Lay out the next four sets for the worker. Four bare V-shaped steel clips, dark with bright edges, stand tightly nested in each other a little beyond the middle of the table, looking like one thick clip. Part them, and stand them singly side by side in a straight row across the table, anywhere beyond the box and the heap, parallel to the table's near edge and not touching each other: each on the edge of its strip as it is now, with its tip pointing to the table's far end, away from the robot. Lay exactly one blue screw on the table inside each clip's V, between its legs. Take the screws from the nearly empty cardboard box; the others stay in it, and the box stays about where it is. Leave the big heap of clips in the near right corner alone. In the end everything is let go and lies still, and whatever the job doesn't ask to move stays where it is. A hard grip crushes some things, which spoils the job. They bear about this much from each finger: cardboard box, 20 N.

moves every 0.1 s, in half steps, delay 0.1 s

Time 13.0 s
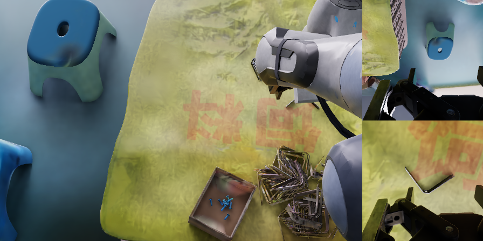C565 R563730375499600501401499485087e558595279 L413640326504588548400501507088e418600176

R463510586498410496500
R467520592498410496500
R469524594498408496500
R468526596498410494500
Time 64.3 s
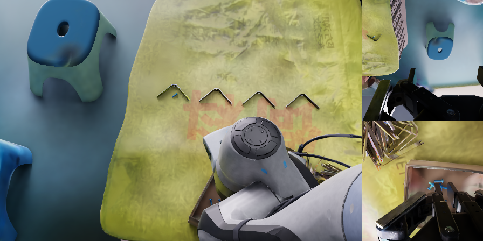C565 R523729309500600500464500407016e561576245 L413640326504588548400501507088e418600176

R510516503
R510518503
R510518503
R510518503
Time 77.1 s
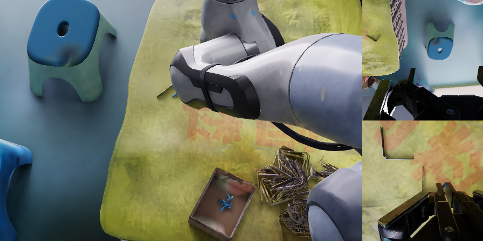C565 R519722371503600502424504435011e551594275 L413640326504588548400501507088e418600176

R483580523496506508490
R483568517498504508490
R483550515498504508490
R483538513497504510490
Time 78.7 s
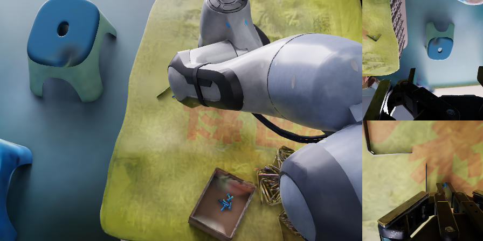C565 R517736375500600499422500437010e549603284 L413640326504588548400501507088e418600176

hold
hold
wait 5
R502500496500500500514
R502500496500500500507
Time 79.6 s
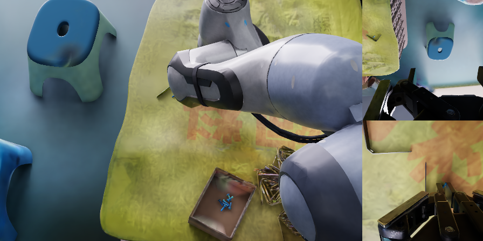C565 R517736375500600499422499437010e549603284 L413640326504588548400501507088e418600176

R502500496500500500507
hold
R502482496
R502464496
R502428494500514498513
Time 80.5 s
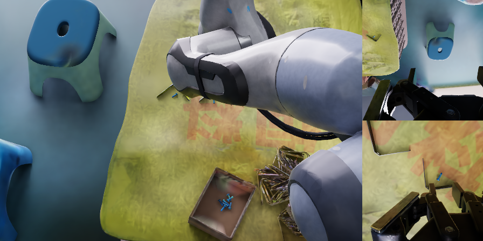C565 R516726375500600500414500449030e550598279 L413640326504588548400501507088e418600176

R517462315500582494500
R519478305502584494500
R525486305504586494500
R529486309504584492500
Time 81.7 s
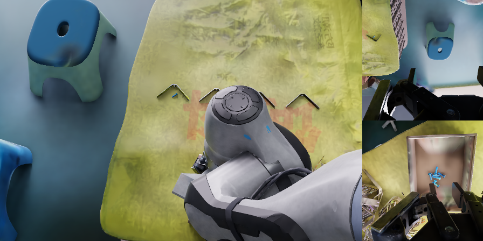C565 R520721312504600494413506548030e563576243 L413640326504588548400501507088e418600176

R502486498508504498500
R502488498508502498500
R502488498506502498500
R502488496506502498500
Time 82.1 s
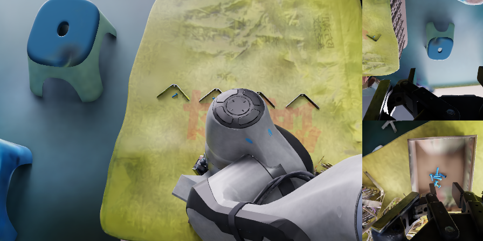C565 R520720312504600495413506549030e564575242 L413640326504588548400501507088e418600176

R502490496
R500492496
R500496498
hold
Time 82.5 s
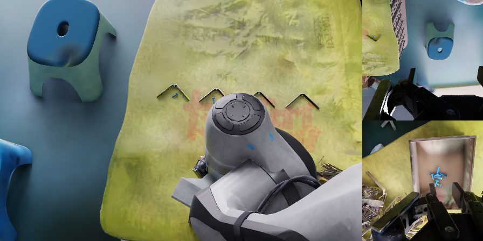C565 R520719311504600497414505550030e565575240 L413640326504588548400501507088e418600176

R502502504
R502504504
R502504504
R502504504
R502504504
R500504504
R500504502
R500504502
R500504502
R494510492498500500488
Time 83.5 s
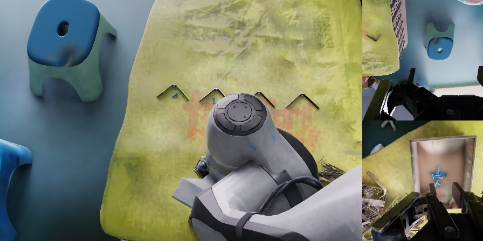C565 R521718311504600498414505551030e565575239 L413640326504588548400501507088e418600176

R489516481498500500488
R483526475498500500489
R482534469
R483542475
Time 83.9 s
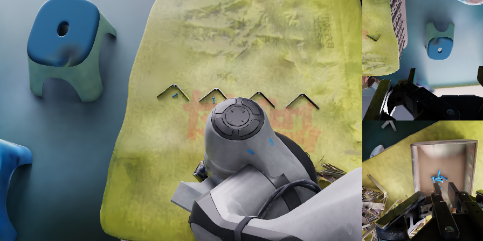C565 R520720309504600497414505550018e565575240 L413640326504588548400501507088e418600176

R487548479
R491546487
R492544492
R494538496
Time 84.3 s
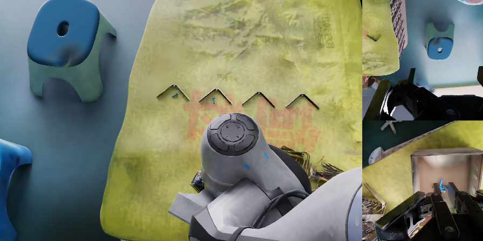C565 R519725307505600498413505549018e562576242 L413640326504588548400501507088e418600176

R492534496
R492528496
R492524496
R490520495
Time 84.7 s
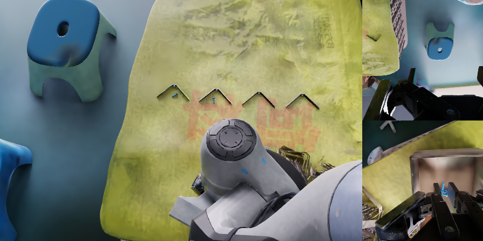C565 R520729307505600498413506549018e559577245 L413640326504588548400501507088e418600176

R490518495
R490518495
R490518495
R490520495
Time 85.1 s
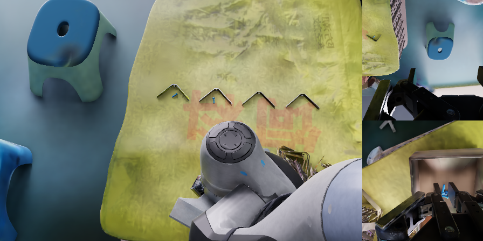C565 R520731307505600498413506549018e558577246 L413640326504588548400501507088e418600176

R490520495
R490518495
R490518495
R490514495
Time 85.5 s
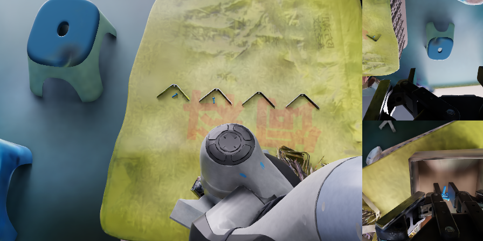C565 R520732307505600498413506549018e557578247 L413640326504588548400501507088e418600176

R490512495
R490510495
R490508495
R490508495
R490508495
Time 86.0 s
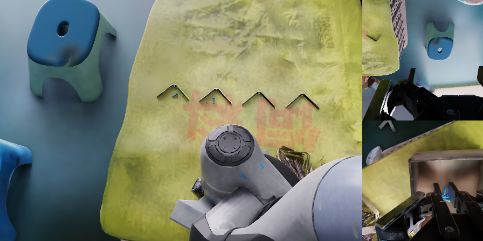C565 R520733306506600498413506549018e557578248 L413640326504588548400501507088e418600176

R492508498
R496506500
R500504504
R502500506
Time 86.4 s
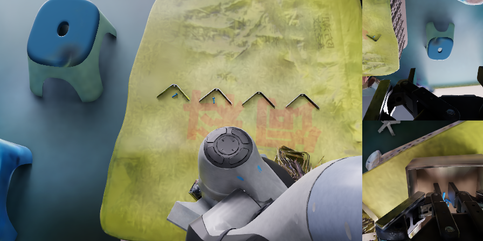C565 R518734305505600497414505551018e556578248 L413640326504588548400501507088e418600176

R502500506
R502500504
hold
hold
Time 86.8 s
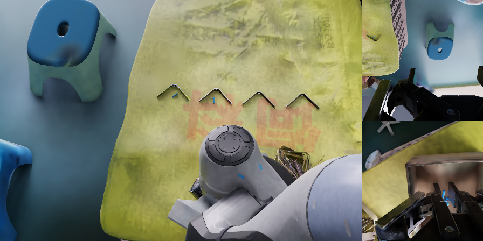C565 R519734306504600497414505551018e556578249 L413640326504588548400501507088e418600176

hold
hold
R500500500500500498482
R500500500500500498482
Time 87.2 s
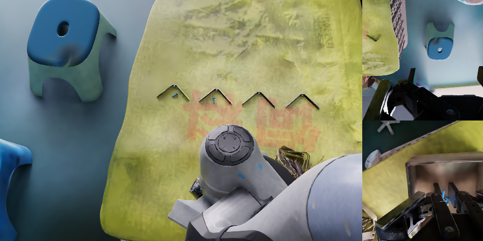C565 R519734306504600497414505550018e556578249 L413640326504588548400501507088e418600176

R500500500500500498482
hold
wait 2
R500486498
R498472498
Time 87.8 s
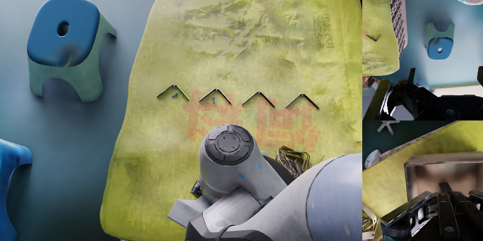C565 R518734306504600497414505550002e556578249 L413640326504588548400501507088e418600176

R498450500
R496428500
R502402508502498502498
R507384516504496502498
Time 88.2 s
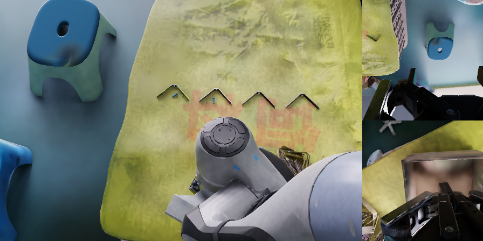C565 R518731307505600495414507550002e557578247 L413640326504588548400501507088e418600176

R527400552506490502498
R547426585506484504498
R569456622504480504498
R580480645504478502498
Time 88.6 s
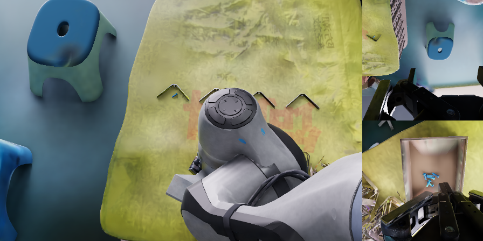C565 R519719315503600497412504546002e563576243 L413640326504588548400501507088e418600176

R579494659502476502498
R571506666500476502498
R562514668498476502498
R558514670498476502498
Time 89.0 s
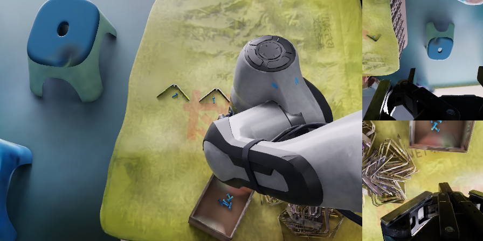C565 R531716338502600500406502535002e562578251 L413640326504588548400501507088e418600176

R555520661498478502498
R551522651498480502498
R539544618498482504498
R527564592498484504498
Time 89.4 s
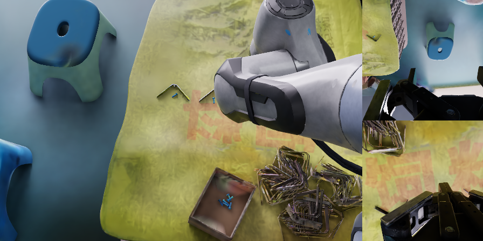C565 R541719361502600500403502524002e557586265 L413640326504588548400501507088e418600176

R511576555498490504498
R500578532500494504498
R495566520
R495550514504498504498
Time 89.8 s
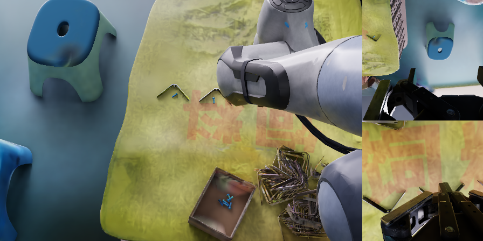C565 R544731369502600498402503519002e555594276 L413640326504588548400501507088e418600176

R497528512504500504498
R499512514504500504498
R499498514504500506498
R501496512504500506498
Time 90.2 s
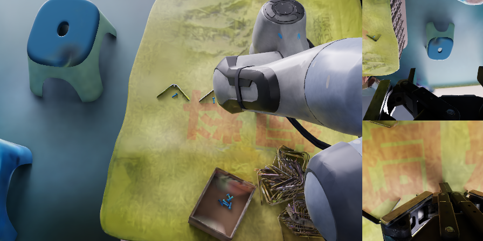C565 R543737369502600498402503518002e554597280 L413640326504588548400501507088e418600176

R501496512504500504498
R501496512
R501496510
R501496510
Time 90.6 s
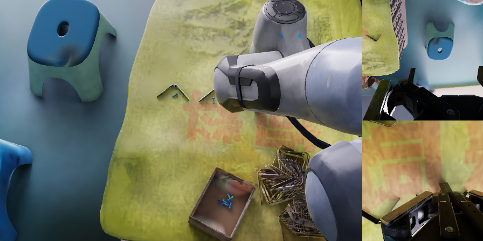C565 R543737369502600498402502519002e554597280 L413640326504588548400501507088e418600176

R502496508
R502496506
R500498504
hold
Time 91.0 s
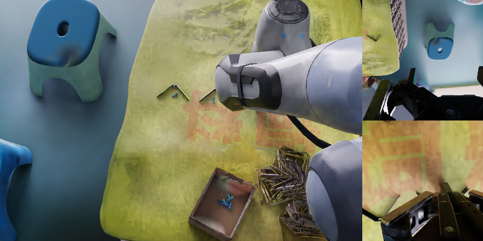C565 R543737370501600499402501519002e554597280 L413640326504588548400501507088e418600176

hold
hold
hold
hold
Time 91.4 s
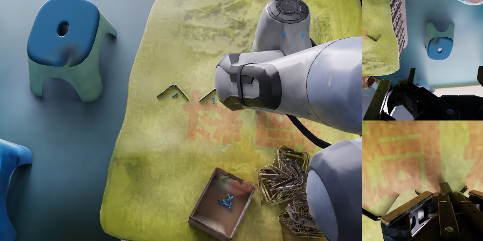C565 R543737370501600500402501518002e554597280 L413640326504588548400501507088e418600176

hold
R502500498500500500514
R502500498500500500508
R500500498500500500508
R500500498
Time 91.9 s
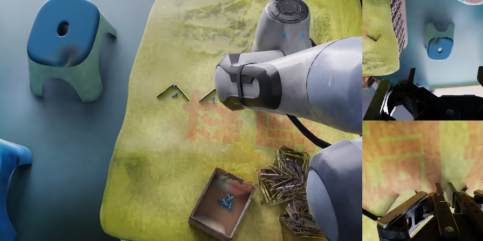C565 R543737370501600500402501519012e554597280 L413640326504588548400501507088e418600176

R500482498
R500464498
R498428496500486500520
R499396490500472500520
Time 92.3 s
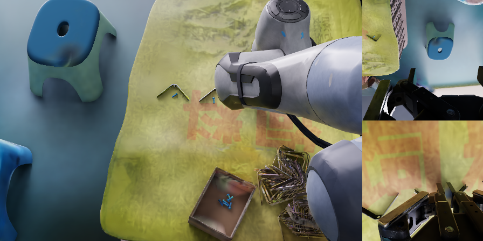C565 R543736371500600500402500518010e554597279 L413640326504588548400501507088e418600176

R483388443498450500519
R470392400496434498507
R456424353496422496500
R448454323498418494500
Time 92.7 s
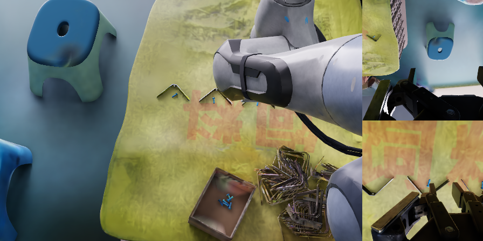C565 R538723368498600501400498493030e557590272 L413640326504588548400501507088e418600176

R447476309498416494500
R447484311502414494500
R451486315504414494500
R452486321504416494500
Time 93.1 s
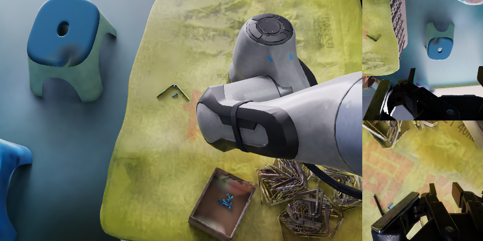C565 R526721344498600498412497452030e559582259 L413640326504588548400501507088e418600176

R459484337504422494500
R466482356504430496500
R478482387506444496500
R489482409506456496500
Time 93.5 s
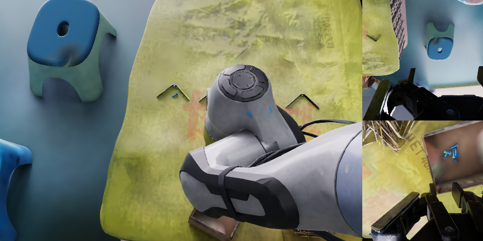C565 R517721322498600497437497423030e560578249 L413640326504588548400501507088e418600176

R501484442506472496500
R510484465506482496500
R513486481504490496500
R515486485504494496500
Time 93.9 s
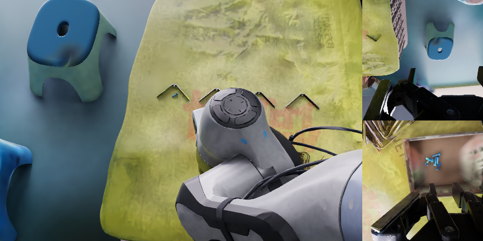C565 R514721315499600498448497415030e561576244 L413640326504588548400501507088e418600176

R513488487504496496500
R513488487504496496500
R513488487
R509488488
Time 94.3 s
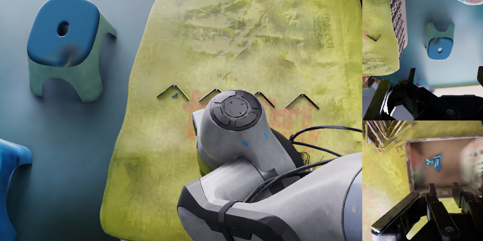C565 R515720314499600499450498414030e562576243 L413640326504588548400501507088e418600176

R506492492
R502496498
hold
R500504502
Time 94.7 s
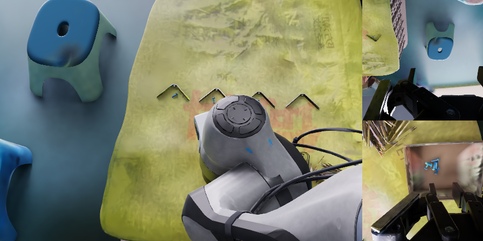C565 R516719312500600500450500413030e563575240 L413640326504588548400501507088e418600176

R500504504
R498504504
R498504502
R498504502
R498504502
R498504502
R498504502
R498518502498500500492
R498532502498500500492
